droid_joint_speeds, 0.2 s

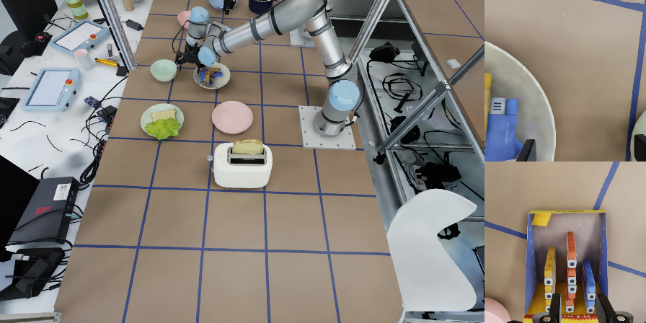R joints 83 -90 120 -134 -83 -207, 522 -271 178, 24 9 -97, -35 94 0, 34. L joints -105 -129 -87 -40 97 247, 700 83 56, 27 5 -96, 95 15 27, 87. Camera 456 1138 999, -4 -49 -87, -100 -1 5

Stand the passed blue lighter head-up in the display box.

[0.00, 0.00, 0.01, 0.00, 0.00, 0.00, 0.61, -0.02, 0.08, 0.04, -0.22, -0.03, 0.02, 0.05]
